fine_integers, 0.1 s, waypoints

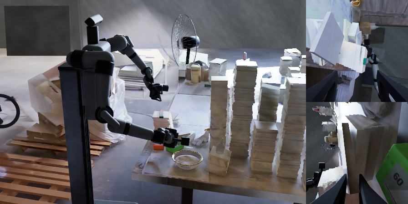R 438 -42 59, 32 90 -28, -9 -27 -96, 16. L 313 368 143, 54 -80 -26, 15 -22 97, 54. Camera 504 -1749 881, -11 93 -34, 99 11 0
43813,-4170,5891,-18371,3178,-2417,1582,31343,36790,14281,17725,5488,4191,5356

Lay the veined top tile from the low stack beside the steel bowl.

43520,-4713,7236,-18523,3212,-2440,0,31262,36800,14301,17710,5498,4172,5399
